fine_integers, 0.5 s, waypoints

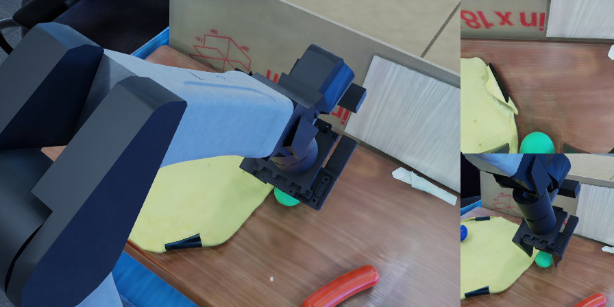R 336 -8 23, 48 4 -88, 6 -100 -1, 68. Camera 0 -162 591, 48 36 -80, 61 -80 0
33601,-774,2255,-30171,-811,-7776,6796

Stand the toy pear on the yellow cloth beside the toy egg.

33577,-865,2211,-30249,-790,-7742,3766
